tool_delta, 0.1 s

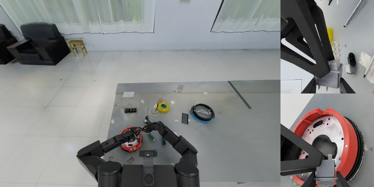R 3 999 498, -78 62 10, 52 56 65, 24. L -28 1004 501, 77 27 58, -10 95 -31, 28. Camera 1158, -2 72 69, 100 2 0

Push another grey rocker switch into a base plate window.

R499499500500500500476 L500499500501500499516
